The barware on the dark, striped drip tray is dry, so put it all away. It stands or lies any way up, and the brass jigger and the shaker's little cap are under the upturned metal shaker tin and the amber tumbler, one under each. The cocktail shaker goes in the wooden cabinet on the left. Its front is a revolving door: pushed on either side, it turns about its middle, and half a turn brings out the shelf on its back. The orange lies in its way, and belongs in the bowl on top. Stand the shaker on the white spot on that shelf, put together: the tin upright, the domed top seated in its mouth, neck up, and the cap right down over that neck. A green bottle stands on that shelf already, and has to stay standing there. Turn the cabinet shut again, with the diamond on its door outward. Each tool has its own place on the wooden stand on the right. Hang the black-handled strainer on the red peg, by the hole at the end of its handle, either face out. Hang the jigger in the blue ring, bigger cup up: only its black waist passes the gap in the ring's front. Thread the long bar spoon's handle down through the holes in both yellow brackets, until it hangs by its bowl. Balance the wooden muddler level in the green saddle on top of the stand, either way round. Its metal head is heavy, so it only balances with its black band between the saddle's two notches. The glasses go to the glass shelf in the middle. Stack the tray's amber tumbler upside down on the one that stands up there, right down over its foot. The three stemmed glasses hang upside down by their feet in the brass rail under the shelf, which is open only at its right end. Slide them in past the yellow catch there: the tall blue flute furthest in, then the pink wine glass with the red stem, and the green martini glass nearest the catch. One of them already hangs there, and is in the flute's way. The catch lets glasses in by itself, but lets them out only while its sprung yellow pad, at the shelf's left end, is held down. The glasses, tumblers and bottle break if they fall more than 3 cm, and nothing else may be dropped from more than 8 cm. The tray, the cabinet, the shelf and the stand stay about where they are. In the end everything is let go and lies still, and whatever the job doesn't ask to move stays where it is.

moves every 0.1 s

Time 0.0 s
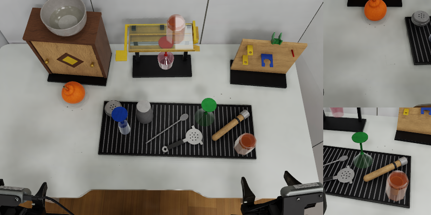C567 R566682286488550586599501514100 L419684283505558581600501493100

L501494517
L503489533498501499500
L504486553
L505486565499500499500
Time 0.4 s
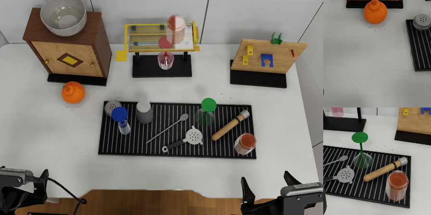C567 R566682286488550586599501514100 L420683293505562578600501493100

L505490571500500499500
L506495574500500498500
L506503572
L504508571
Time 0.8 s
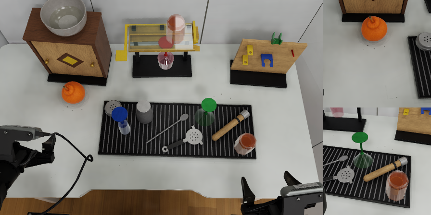C567 R566682286488550586599501514100 L421684316506564576600500492100

L504516568501499499500
L504522567
L504530563500499499500
L504535560500498499500
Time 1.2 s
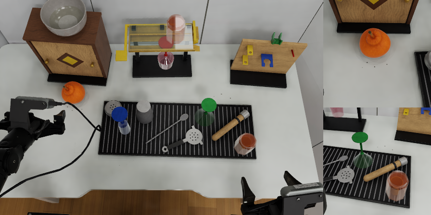C567 R566682286488550586599501514100 L422694336506567574600500492100

L504541555
L504545551500498499500
L503550545
L503553541500499500500
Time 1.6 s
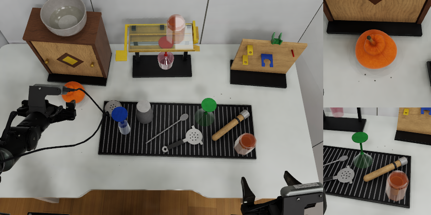C567 R566682286488550586599501514100 L423712351505569572600499494100

L502550533
L501544527501499500500
L501526517
L501510511
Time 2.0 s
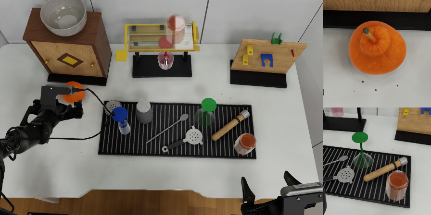C567 R566682286488550586599501514100 L423726357504571571600500494100

L501500507
L501497506
L501498505
L501499504
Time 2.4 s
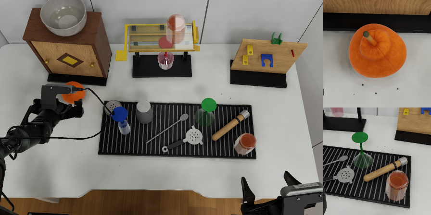C567 R566682286488550586599501514100 L423726358504570572600500494100

L501499503
L501499502
hold
hold
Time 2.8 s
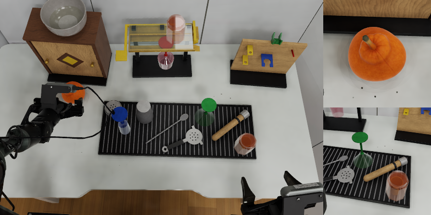C567 R566682286488550586599501514100 L423725359504569572600500494100

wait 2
L500508508
L500515516
L501521522500499500500
L501522524
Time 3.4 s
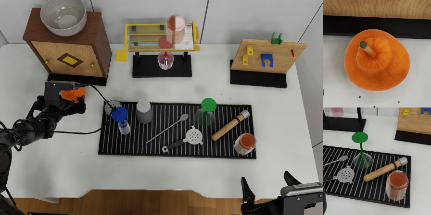C567 R566682286488550586599501514100 L423731364504570572600499495100

L501520523
L500519522500499501500
L500515519
L500513516
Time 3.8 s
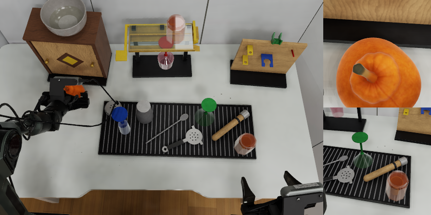C567 R566682286488550586599501514100 L423737370503570571600499497100

L500511513
L500510512
L500506508
L500502504
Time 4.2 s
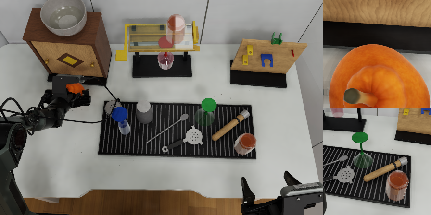C567 R566682286488550586599501514100 L424741374503570571600499497100

L500500501500501501491
L500499501500501501491
L499499501500501501482
L499500500500501501482
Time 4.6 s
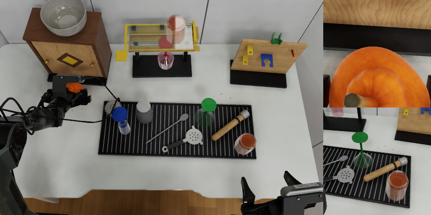C567 R566682286488550586599501514100 L424741374503570572600499497082

L500500499500501501482
L500500499500501501482
L500500499500501501482
L500500499500501500482
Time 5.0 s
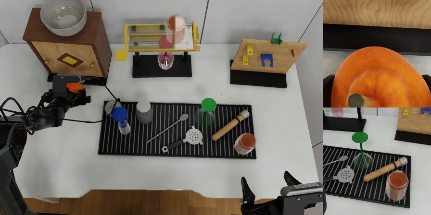C567 R566682286488550586599501514100 L424741374503570572600499496074

L500500499500500500491
L499500499500500500491
L499485496500500500491
L500470492
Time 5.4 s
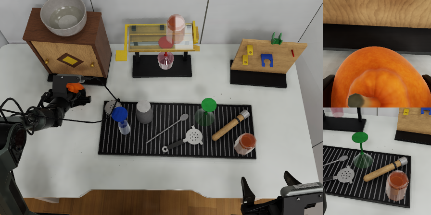C567 R566682286488550586599501514100 L424739374503570571600500496074

L499456488
L499448488
L499450489
L500453488
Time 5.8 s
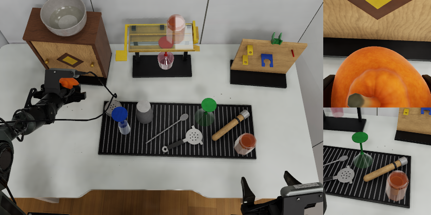C567 R566682286488550586599501514100 L423724370503570572600500495074

L501470491
L502484495
L502493498
L502495500
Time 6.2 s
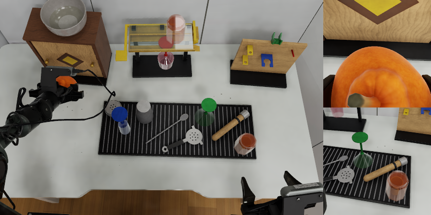C567 R566682286488550586599501514100 L423719369503570571600501495074

L502495500
L502494500
L501495501
L501496501
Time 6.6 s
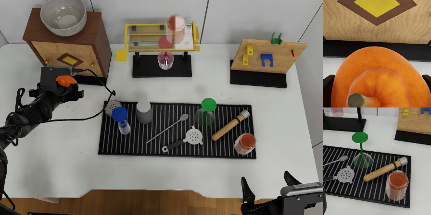C567 R566682286488550586599501514100 L423718369503570571600500496074

hold
hold
hold
hold
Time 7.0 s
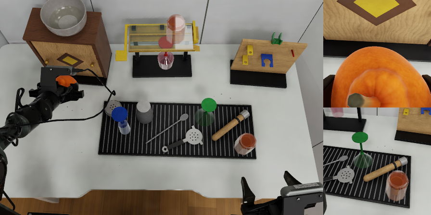C567 R566682286488550586599501514100 L423718368503570571600500496074

L507486508500502498490
L513474515501504497490
L520457520501505496490
L522447522501506496490
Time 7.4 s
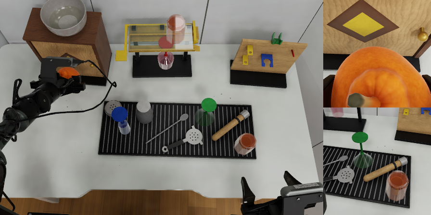C567 R566682286488550586599501514100 L428710373509569571600495492074

L521441517500505498490
L518440513500505499490
L515439507500504499490
L512438503500503500490
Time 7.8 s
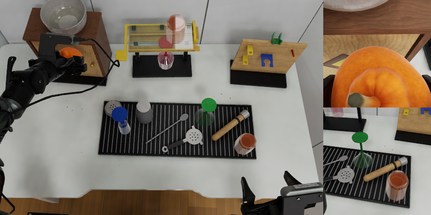C567 R566682286488550586599501514100 L434689378515569571599494485074

L508437498
L504436495
L496439502499497502490
L491441511499496503490
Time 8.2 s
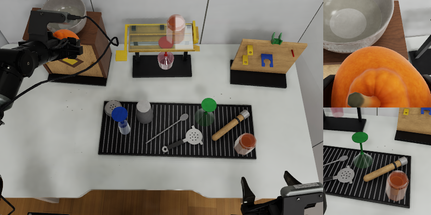C567 R566682286488550586599501514100 L436667378515568572599494485074

L485457530499494504490
L482476546498494504490
L480498549498494504490
L478510544497494504490
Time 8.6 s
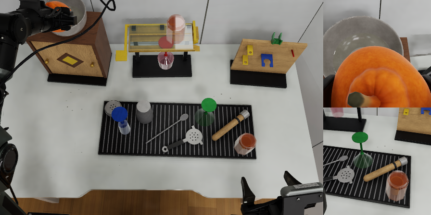C567 R566682286488550586599501514100 L433657392510568573599498488074

L482512527498495503490
L488508514499496502490
L492503505
L494500503
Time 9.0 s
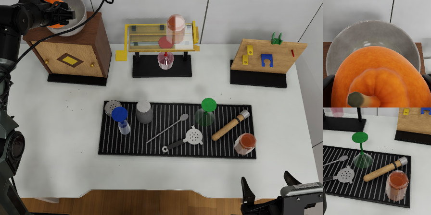C567 R566682286488550586599501514100 L430660396507570572600499491074

L495500503
L495501503
L495501503
L496502502
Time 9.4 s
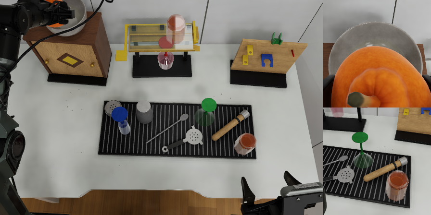C567 R566682286488550586599501514100 L430659396506569572600500492074

L498502501
hold
hold
hold
L500503513503501499490
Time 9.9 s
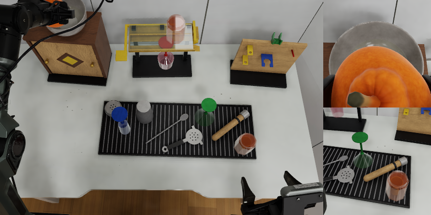C567 R566682286488550586599501514100 L429660397506569572600500492074

L501506526505501499490
L502510535507501499490
L503513536507501499490
L504508524505501499490
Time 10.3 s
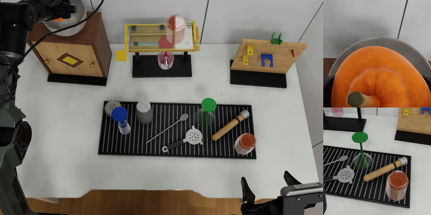C567 R566682286488550586599501514100 L428665407505566575600500494074

L504510514501501500490
L503512508499501500490
L503509505498502500490
L503512502497502500490
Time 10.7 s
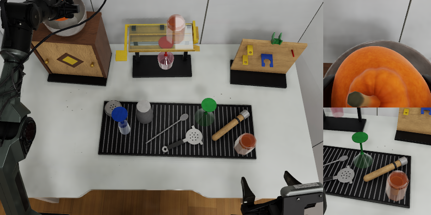C567 R566682286488550586599501514100 L429669410505567574600500494074

L503512500497502500490
L503512499497501500490
L503513498496501500490
L503512499496501500490
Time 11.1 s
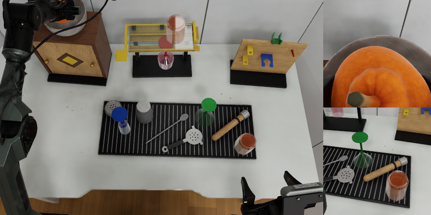C567 R566682286488550586599501514100 L429672410505568573600500493074

L502512499497501500490
L502511499
L502510499
L502506499
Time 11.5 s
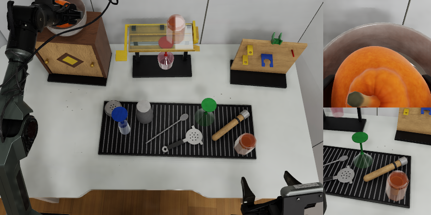C567 R566682286488550586599501514100 L429677410505571570600500493074

hold
L501495499
L501496499
L502496498
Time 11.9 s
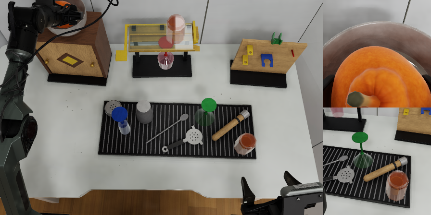C567 R566682286488550586599501514100 L429678410505571571600500493074

L502496499
L502496499
L501497500
L501498500
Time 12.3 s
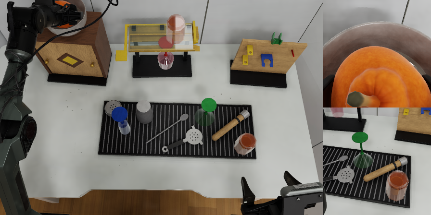C567 R566682286488550586599501514100 L429677409505570571600500493074

hold
hold
L500499500500500500520
L500500500500500500520
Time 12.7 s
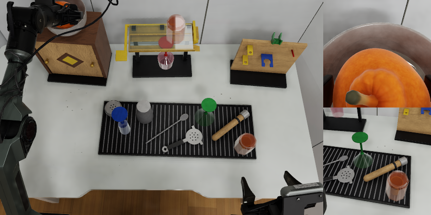C567 R566682286488550586599501514100 L429676410506570571600499493086

L500500500500500500513
L499502500
L499505500
L500505500
L500505500
L500504500
L500504500
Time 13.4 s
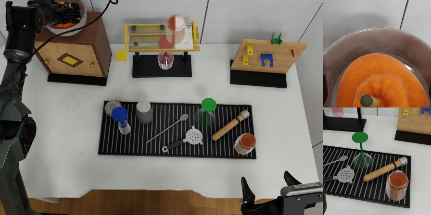C567 R566682286488550586599501514100 L429675410506569572600499493092

L500505500
L500505499
L499503499
L500502499
L500502499
L500502499
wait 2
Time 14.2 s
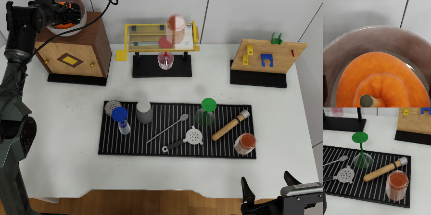C567 R566682286488550586599501514100 L429676410506570572600499493092

hold
hold
hold
L500489492
L499478484
